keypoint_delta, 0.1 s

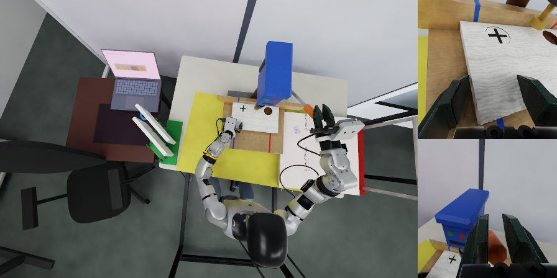R 350 432 155, -9 6 99, 99 -8 9, 17. L 147 768 198, 45 51 73, 89 -27 -36, 60. Camera 884, 0 99 13, 100 0 0

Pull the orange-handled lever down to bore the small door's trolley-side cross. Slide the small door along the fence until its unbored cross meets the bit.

R500500500505499500496500499 L524494501502496497513496499
